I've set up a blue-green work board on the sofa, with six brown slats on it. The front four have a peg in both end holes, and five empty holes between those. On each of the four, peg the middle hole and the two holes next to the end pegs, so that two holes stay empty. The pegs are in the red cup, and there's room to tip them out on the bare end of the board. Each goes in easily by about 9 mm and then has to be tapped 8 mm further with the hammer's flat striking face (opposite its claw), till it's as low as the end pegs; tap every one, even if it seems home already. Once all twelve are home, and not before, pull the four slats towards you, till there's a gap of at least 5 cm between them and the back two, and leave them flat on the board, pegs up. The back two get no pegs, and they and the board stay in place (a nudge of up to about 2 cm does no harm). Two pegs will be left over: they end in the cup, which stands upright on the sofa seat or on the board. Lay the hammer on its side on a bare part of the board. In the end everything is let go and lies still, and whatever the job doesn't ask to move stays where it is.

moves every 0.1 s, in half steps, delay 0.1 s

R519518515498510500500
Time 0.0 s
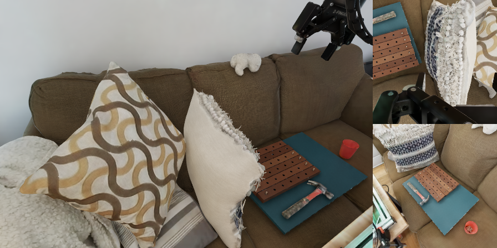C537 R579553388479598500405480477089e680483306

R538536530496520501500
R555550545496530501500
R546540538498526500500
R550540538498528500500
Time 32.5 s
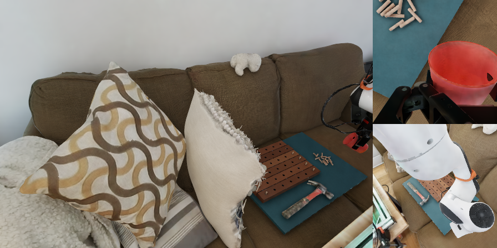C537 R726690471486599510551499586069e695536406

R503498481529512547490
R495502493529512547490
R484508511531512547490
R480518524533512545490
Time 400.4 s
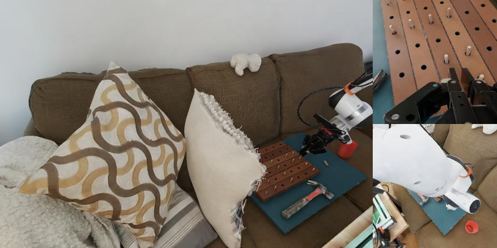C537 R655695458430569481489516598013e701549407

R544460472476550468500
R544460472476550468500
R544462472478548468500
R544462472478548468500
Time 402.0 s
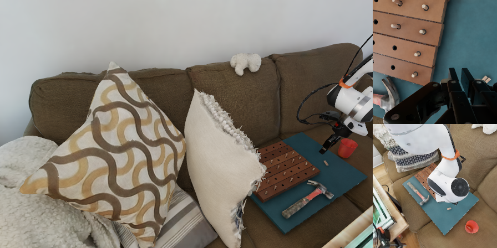C537 R679692457474596495579524556013e678529408

R544484475482552469500
R544486474482552469500
R542488474482548471500
R537492471483542475500
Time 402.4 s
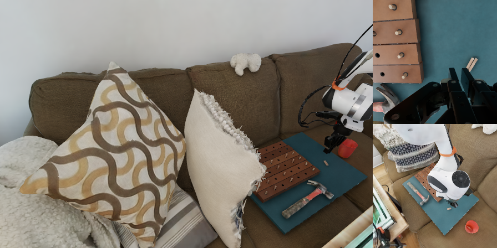C537 R685690458489599492594513531013e666529409

R533498469484536481500
R527502471487526486500
R527504471488524488500
R528504474488526488500
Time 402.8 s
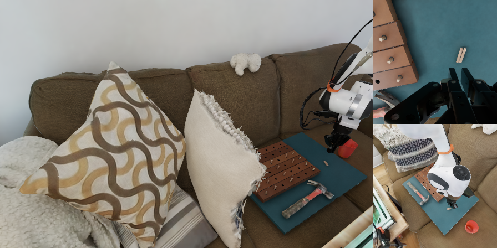C537 R687690457496599489598506520013e659530409

R528504476486526488500
R527504481485526486500
R521506484488520490500
R515506483493514493500
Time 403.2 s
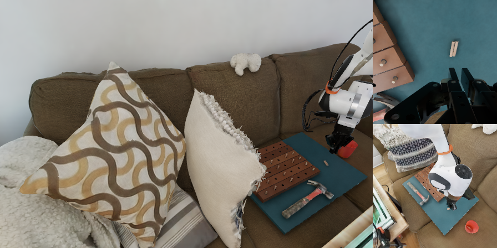C537 R690690456501599485600500510013e655531409

R513506481493510497500
R513504481494508499500
R513502481494506501500
R511502482494506501500
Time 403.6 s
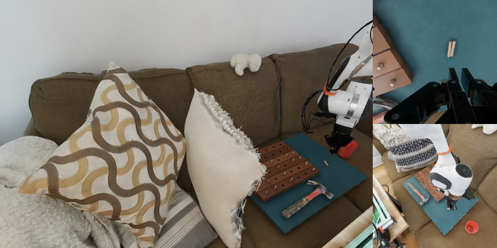C537 R691690455502599484600499508013e654532409

R507502484496504501500
R504502489
R503500493
R501500496
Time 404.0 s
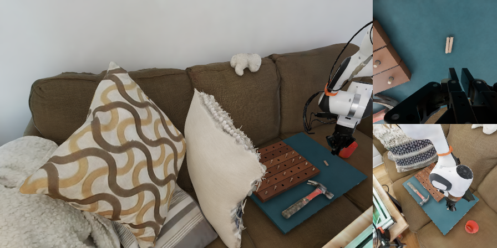C537 R692691454502598482600499506013e654532409

hold
hold
R496498499
R494498499
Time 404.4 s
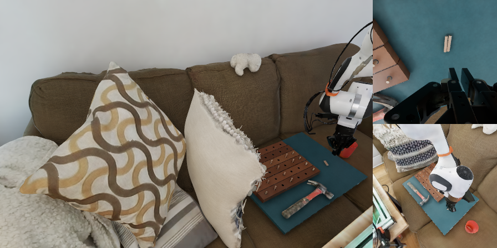C537 R692691454502598482600499506013e654532409

R494498499
R494498499
R496498499
hold
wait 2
